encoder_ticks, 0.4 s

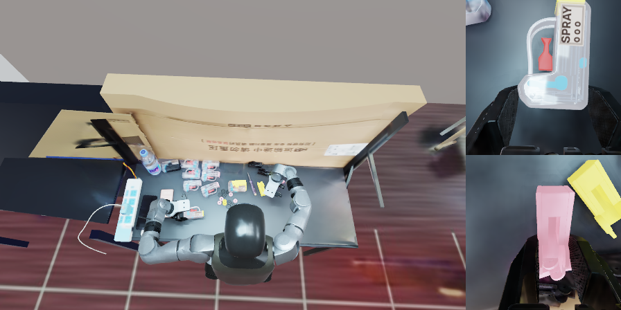R joints -76 -40 67 50 -23 -49 70, 322 -153 46, -2 -1 -100, 41 91 -1, 23. L joints 12 76 1 1 -17 -6 -69, 172 255 45, 9 -49 -86, -98 -18 0, 56. Camera -86 41 1152, 46 1 -89, 5 -100 1
1185,1597,2808,2614,1788,1485,2842,23,2184,2918,2063,2065,1860,1977,1262,56

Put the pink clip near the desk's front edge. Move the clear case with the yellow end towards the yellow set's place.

1220,1540,2796,2490,1804,1543,2866,11,2168,2916,2057,2110,1866,1931,1236,45
